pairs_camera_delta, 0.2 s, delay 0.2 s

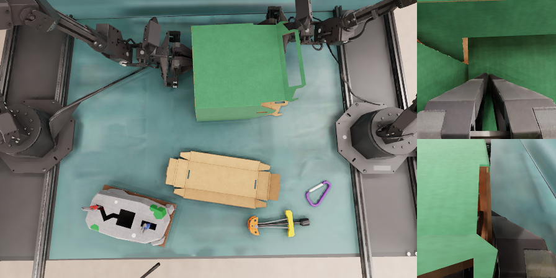R 106 -289 680, -100 1 7, 0 -98 17, 2. L -23 -222 689, 99 5 13, -2 98 -20, 0. Camera 681, 2 -19 -98

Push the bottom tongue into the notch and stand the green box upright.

R: position x=+1 y=-1 z=-1 rotation rx=+0.0 ry=-0.2 rz=+0.2 grip=-2 | L: position x=-60 y=-3 z=-28 rotation rx=+0.8 ry=-5.4 rz=-1.6
